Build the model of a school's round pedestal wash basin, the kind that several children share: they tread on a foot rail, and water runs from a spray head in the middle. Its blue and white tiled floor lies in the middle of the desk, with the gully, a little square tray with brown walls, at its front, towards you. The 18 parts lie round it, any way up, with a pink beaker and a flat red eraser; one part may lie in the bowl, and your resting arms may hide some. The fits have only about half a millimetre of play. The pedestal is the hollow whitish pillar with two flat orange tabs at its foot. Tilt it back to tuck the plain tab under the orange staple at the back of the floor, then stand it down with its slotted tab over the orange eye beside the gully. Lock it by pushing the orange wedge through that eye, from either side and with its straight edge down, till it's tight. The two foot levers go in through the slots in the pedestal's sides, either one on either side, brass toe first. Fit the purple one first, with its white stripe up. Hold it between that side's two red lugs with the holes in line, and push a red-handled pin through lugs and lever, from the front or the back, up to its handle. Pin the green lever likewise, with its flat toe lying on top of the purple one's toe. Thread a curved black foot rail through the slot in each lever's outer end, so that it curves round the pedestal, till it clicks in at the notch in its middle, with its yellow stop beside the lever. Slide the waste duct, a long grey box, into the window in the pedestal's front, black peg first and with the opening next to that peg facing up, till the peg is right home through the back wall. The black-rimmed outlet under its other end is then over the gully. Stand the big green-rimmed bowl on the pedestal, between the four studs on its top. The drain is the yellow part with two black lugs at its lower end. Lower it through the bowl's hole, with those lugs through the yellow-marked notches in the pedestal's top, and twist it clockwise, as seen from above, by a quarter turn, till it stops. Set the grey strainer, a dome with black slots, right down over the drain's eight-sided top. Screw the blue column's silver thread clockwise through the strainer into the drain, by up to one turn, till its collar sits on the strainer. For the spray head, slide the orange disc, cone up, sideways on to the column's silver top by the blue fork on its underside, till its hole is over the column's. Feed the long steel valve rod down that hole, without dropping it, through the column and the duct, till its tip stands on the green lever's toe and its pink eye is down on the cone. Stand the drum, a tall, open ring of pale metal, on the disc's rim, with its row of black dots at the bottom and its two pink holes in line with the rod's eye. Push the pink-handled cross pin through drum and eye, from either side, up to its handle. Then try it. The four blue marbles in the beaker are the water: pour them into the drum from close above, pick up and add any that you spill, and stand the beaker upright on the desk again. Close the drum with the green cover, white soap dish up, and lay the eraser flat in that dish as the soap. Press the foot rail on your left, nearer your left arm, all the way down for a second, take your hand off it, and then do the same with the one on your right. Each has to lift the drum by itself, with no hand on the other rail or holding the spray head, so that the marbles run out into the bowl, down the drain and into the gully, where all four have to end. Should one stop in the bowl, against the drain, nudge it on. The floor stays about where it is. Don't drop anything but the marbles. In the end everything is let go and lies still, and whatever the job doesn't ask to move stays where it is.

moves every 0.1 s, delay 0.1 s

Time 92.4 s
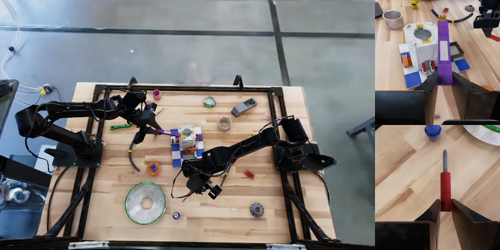C565 R510746289469589465429503570012 L474726344577559476476491403016

R499499502499505501490 L490505497501497502490
R498500503499506501490 L487507496501496503490
R498499503499507500490 L487507496501496502490
R498499503499507500490 L487507497502496502490
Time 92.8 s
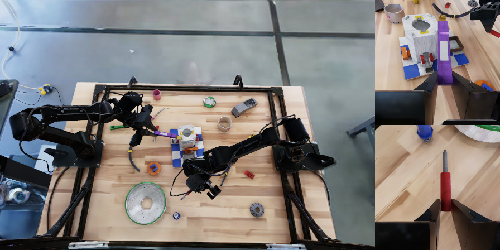C565 R509746290466588467434503575012 L469728343576562480481492402016

R498500503499506500490 L487507496502496502490
R499500502499504500490 L492504498501497501490
R499499501499504501490 L492506498501497501490
R499500503499506500490 L491507499501496501490
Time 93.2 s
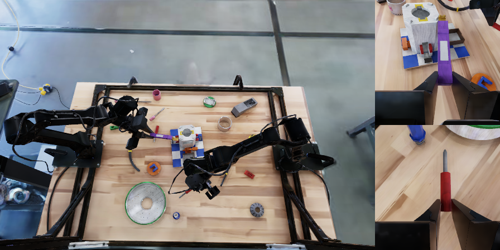C565 R509746290463587468439504580012 L465730342576563485485494401016

R499501503499507500490 L488510498501495502490
R498500503499507500490 L488509498502495502490
R498500503499507501490 L488509498502495502490
R498499504499506501490 L489509499501495502490
